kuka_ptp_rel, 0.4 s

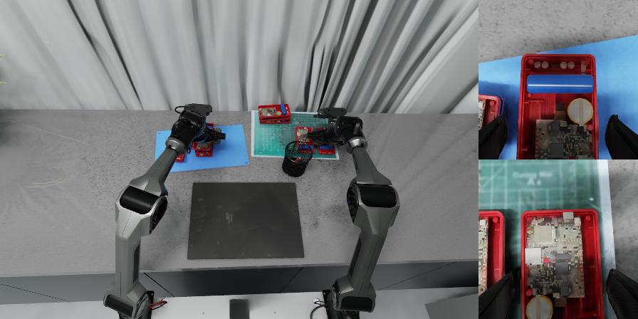R joints -7 121 -103 3 50 -6, 531 -324 20, 48 -2 -88, -4 -100 1, 71. L joints -23 123 -115 9 59 -22, 518 126 54, 55 -3 -84, -8 -100 -1, 80. Camera -95 18 821, 56 -2 -83, -1 -100 2

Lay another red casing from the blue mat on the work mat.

R: PTP_REL {A1 -0.20, A2 -3.70, A3 -3.05, A4 -0.02, A5 6.15, A6 -0.92}
R: GRIP(71.2)
L: GRIP(79.6)
